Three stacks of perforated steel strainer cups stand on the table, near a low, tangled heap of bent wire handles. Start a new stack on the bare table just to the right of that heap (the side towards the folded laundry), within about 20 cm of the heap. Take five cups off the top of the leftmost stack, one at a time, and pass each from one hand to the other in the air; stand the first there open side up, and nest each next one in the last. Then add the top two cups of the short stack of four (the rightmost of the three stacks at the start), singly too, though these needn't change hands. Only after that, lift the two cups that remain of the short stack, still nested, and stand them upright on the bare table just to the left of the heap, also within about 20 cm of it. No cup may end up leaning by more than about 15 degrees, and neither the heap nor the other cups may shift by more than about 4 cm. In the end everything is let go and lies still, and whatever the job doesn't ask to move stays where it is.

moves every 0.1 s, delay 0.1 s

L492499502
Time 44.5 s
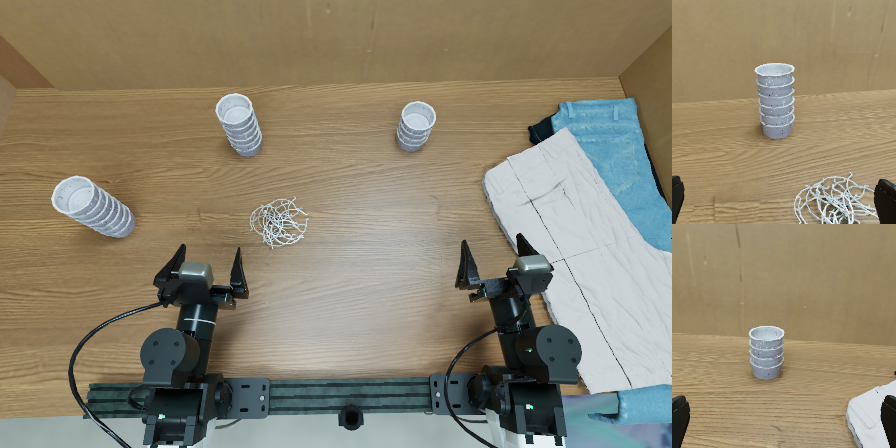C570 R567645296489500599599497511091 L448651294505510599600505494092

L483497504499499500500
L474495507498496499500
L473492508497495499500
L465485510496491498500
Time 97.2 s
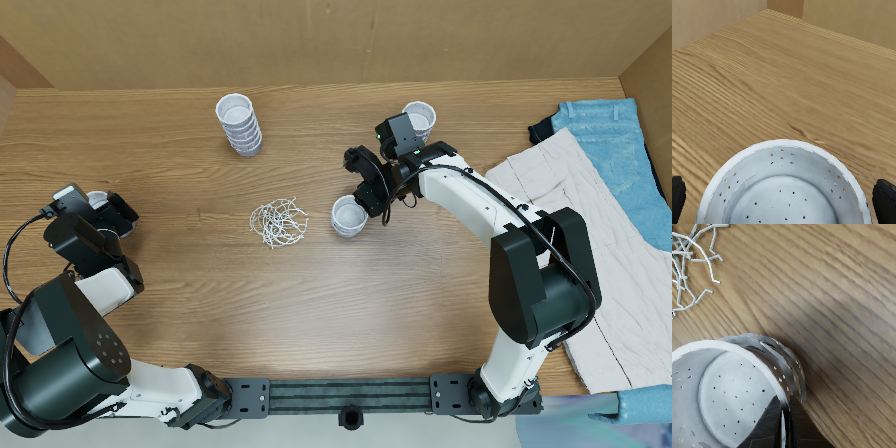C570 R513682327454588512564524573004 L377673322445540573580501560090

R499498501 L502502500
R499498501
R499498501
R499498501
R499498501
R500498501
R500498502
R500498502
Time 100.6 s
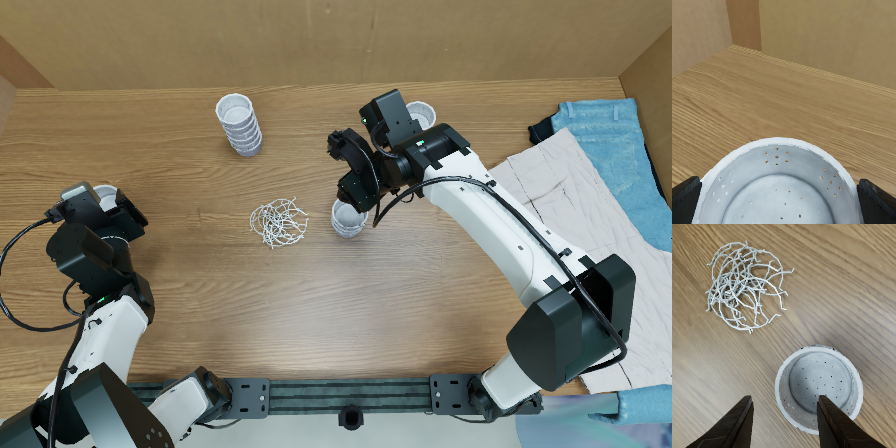C570 R503653318453587515566523572031 L396656317459533585590501543074

R474458476498511500500 L568493496500537501490
R477474480499510500500 L570494495501539501490
R480488483499509500500 L571495494501539502490
R487503489499507500500 L572496493501540502490
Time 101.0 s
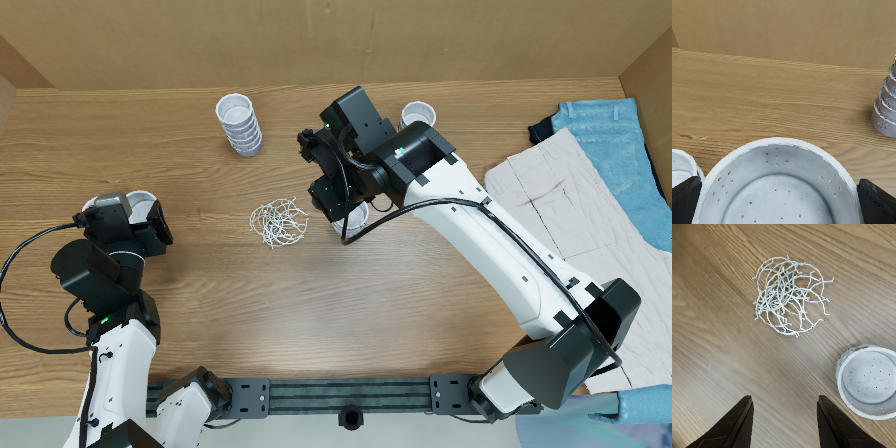C570 R493644310455588516570524567031 L415656315491536593600501510074

R491511495500506500500 L572495491501540502490
R496515498500504500500 L571495490501540501490
R501519494498503498500 L570493489502540501490
R502514494499502498500 L568489490504539502490
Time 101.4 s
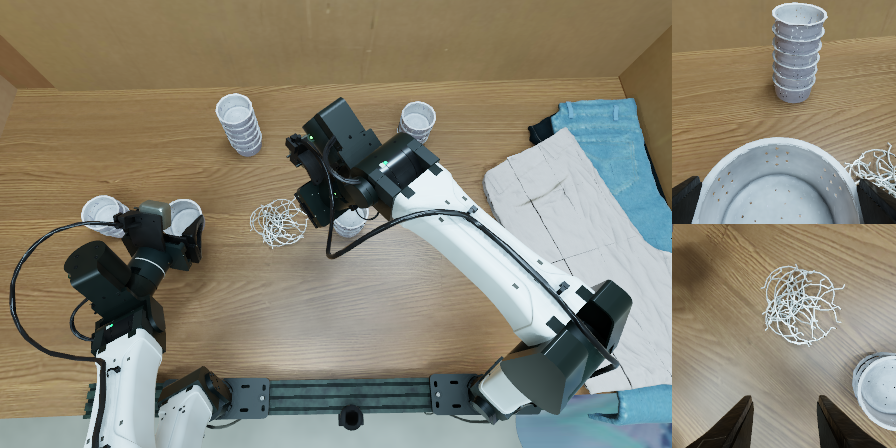C570 R490646310454587518572524565031 L436660311527541587596497472074

R502509494 L566484491506539502490
R502507495 L564480492507539502490
R503506495 L563482492506538501490
R503506495 L560485492506532501490
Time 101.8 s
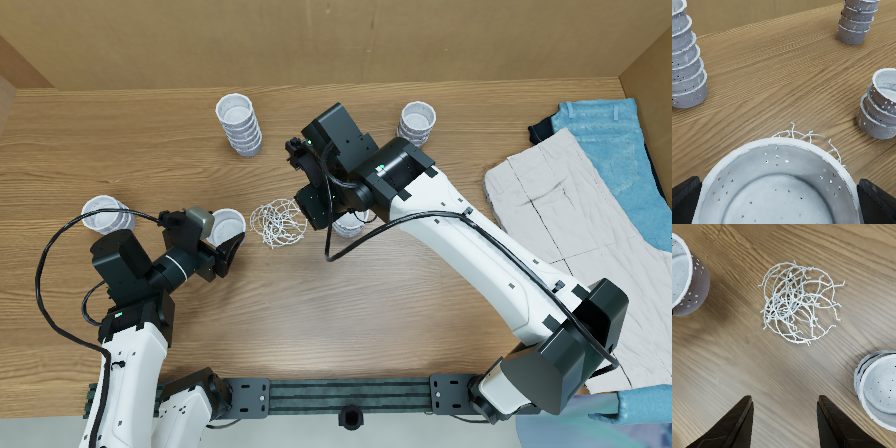C570 R490647310455587519572524565031 L457660307559542569578495437074

R503506495 L557486492506526500490
R502503496 L550487493505517500490
R501499498 L543488495504510499490
R501498499 L532492497501503499490
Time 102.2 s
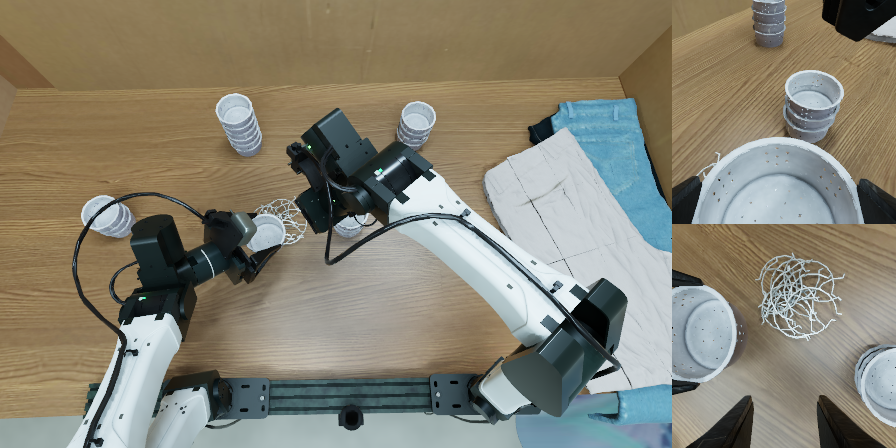C570 R490649309456588518573524564031 L475658304574539555559501420074

L525497496
L516501497497497499490
L511500498497496499490
L505499499498496499490
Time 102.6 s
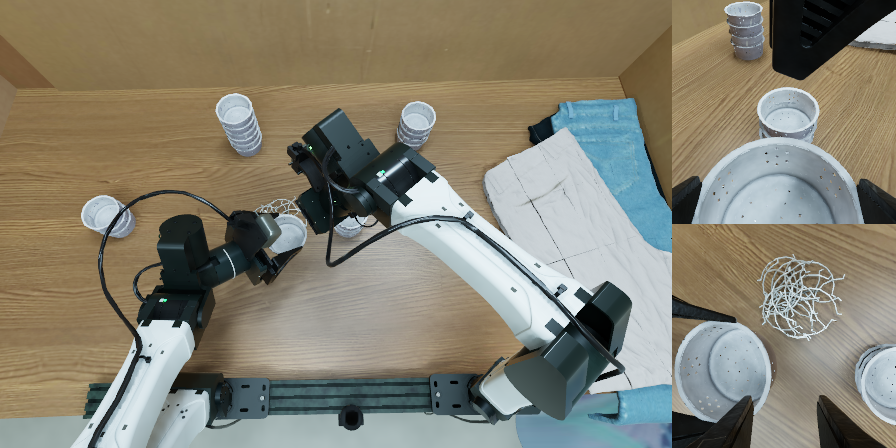C570 R491648309456588518573524564031 L482657303574540554558501419074

L502498499499497499490
L501498500
L502498499
L502497499
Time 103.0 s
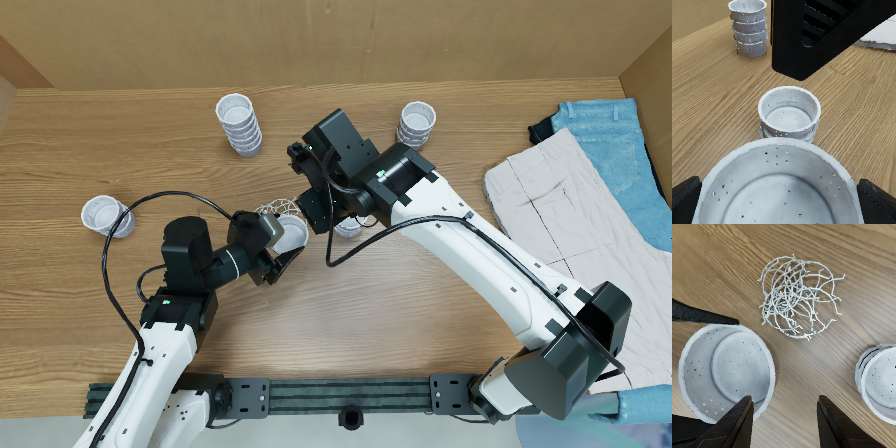C570 R491648309456588518573524564031 L482657303573540555560500420074

L502498498
L502498499
L501499499
hold
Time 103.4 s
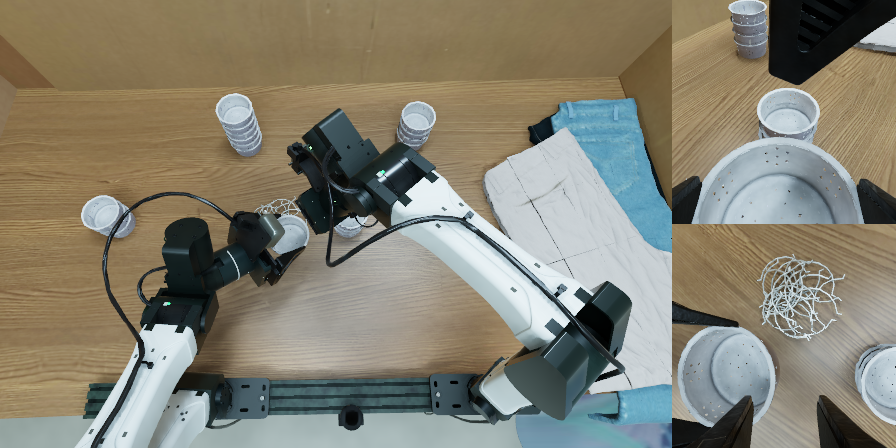C570 R491648309456588518573524564031 L483657303573539555561500420074

hold
hold
R496506499
R492511498
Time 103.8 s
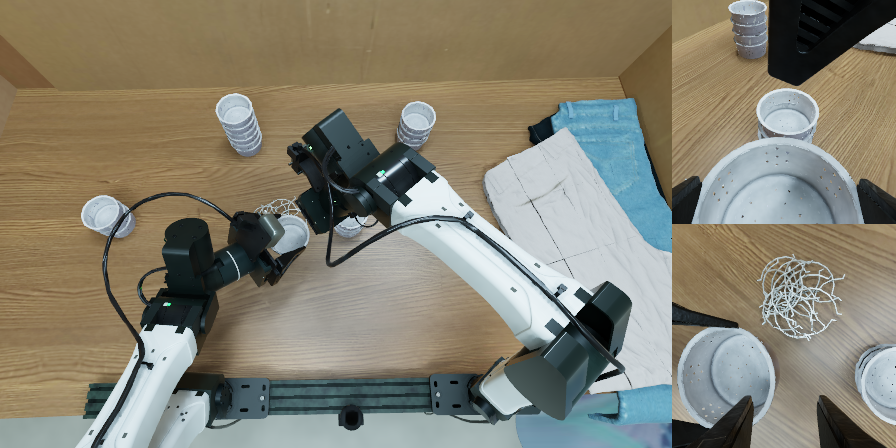C570 R490648309455587519573524564031 L483657302573539556561499420074

R490515496
R489519496
R491521497498501498500
R493524497497501498500
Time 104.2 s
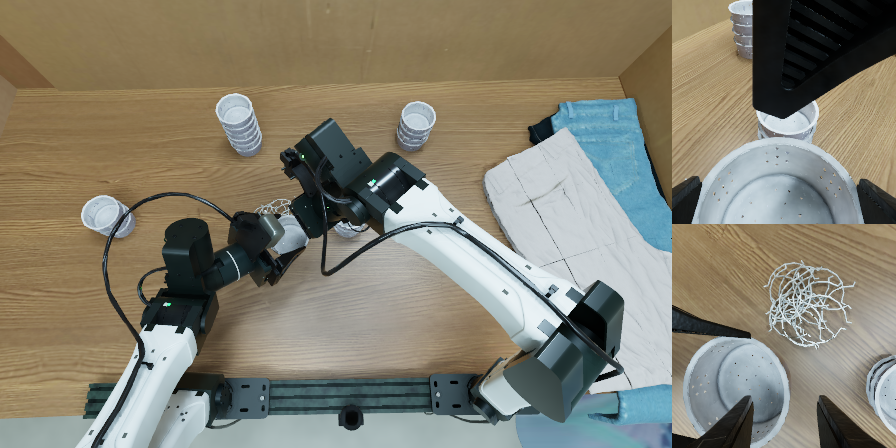C570 R486651308453586520572524566031 L483657302573539556561499420074

R495525498497501497500
R497527498496501497500
R498524499497501497500
R498522499497501497500
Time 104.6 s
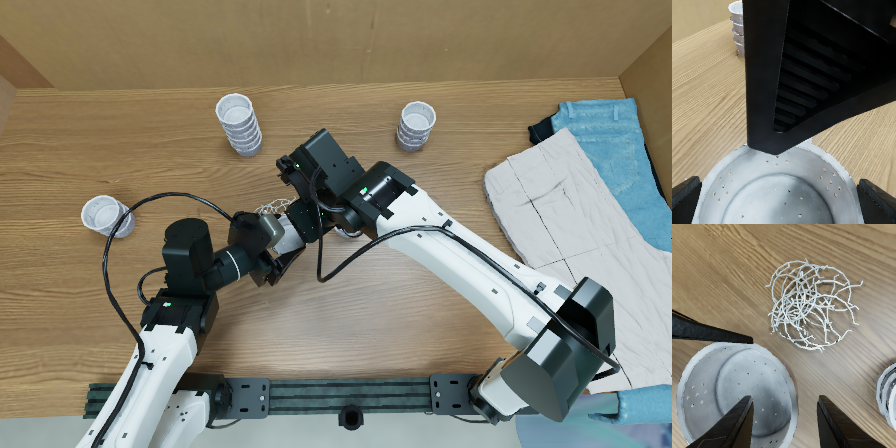C570 R485655307454586520572524565031 L483657302573539555561499420074

R498520499497500497500
R499519499497500497500
R499517499497500498500
R499514499497500498500
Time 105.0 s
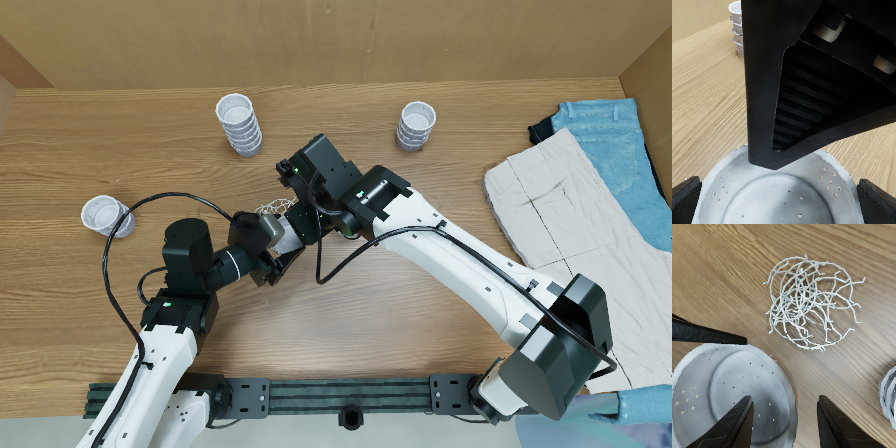C570 R485657307454587520572524565031 L483657302573539555561499420074

R499513500497500498500
R499512500497500498500
R500512500497501498500
R500509500
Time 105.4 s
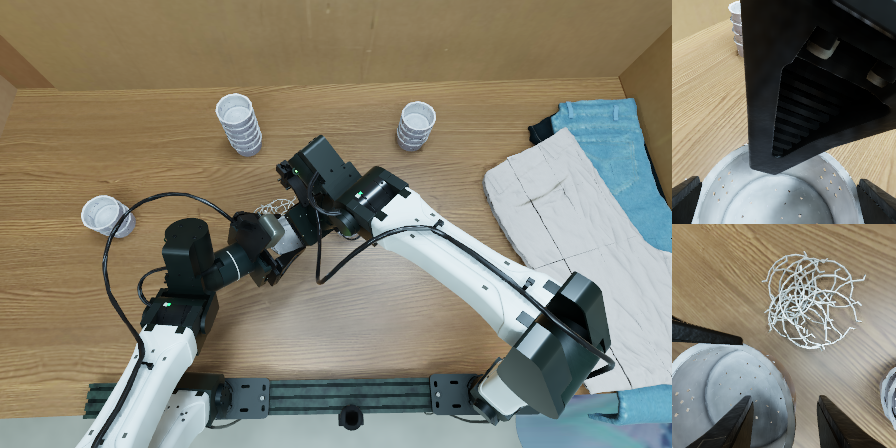C570 R485659307455587519573524565031 L483657302573539555561499420074

R500504500
hold
hold
R500501500500500499468
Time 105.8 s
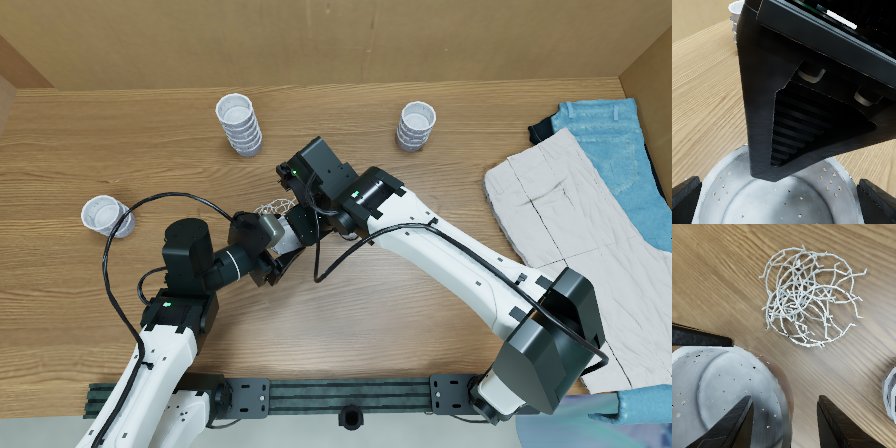C570 R485660307456588518573524564031 L483657302573539555561499420074

R500500500500500500468
R500500500500500500490
R500500500500500500495
R500500500501500500495
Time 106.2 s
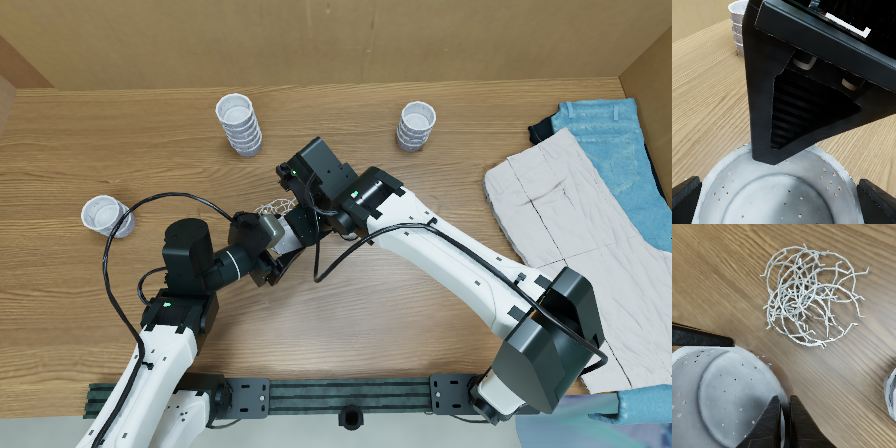C570 R485660307455588517573524564005 L483657302573539555561499420074

R500500500501500500495
L500499500500500500518
L500499500500500499518
R507500505 L492499496500500499513
R513499510 L484500492
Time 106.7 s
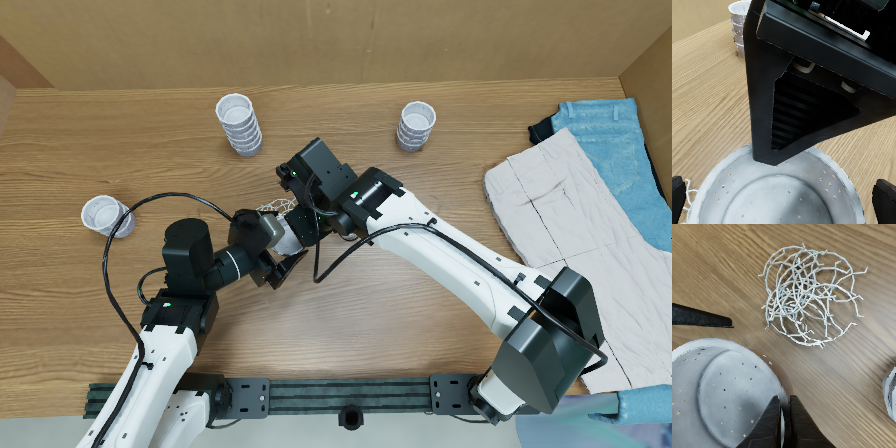C570 R485661307456588518573524564005 L483657302573539556561499420090

R523497518500498500495 L471502489500499500500
R532496525 L464503489501499500500
R538493529502494502495 L456503492503492501500
R539490531504491503495 L452502495504486501500
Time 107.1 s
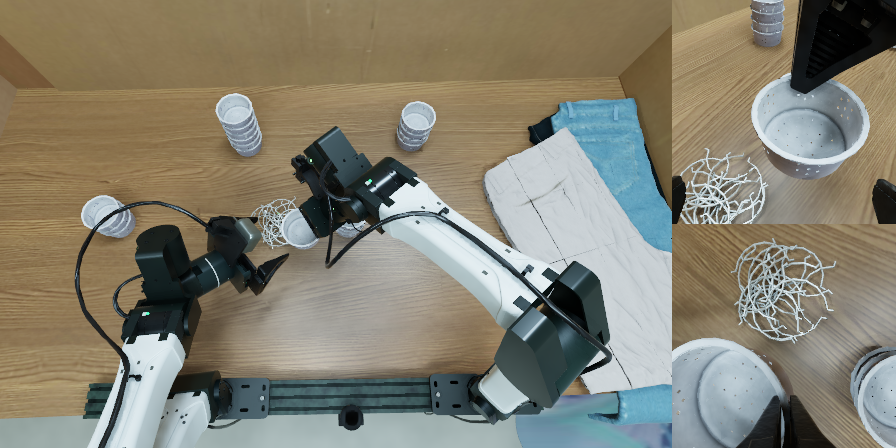C570 R495662314458589519575522562005 L469658300568540561568496426090

R538489529504488504495 L448502497504479501500
R536489528504487504495 L447505500501474500500
R528492526505486505495 L447507502500471500500
R523496526506487506495 L444508505498468499500
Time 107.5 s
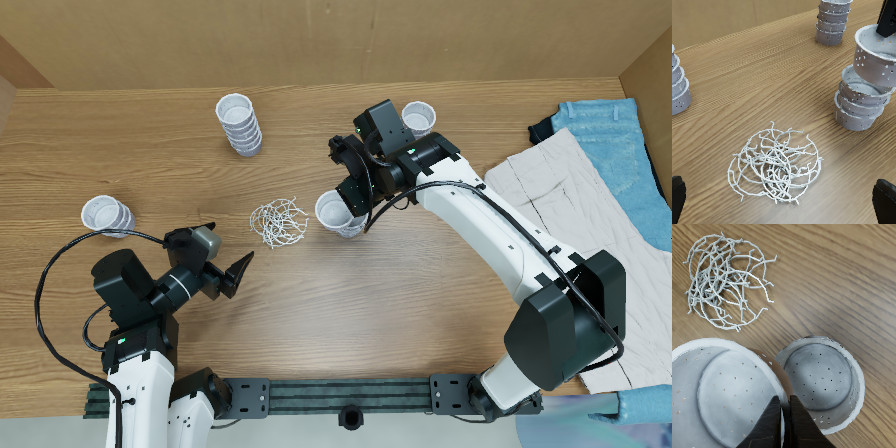C570 R509662323458589517572521566005 L452658300549537579585502447090

R513504518505489505495 L440510506497465498500
R505510513504491505495 L438512506496463497500
R499513506502493505495 L437513506496462496500
R499518499500495503495 L435514505496461496500
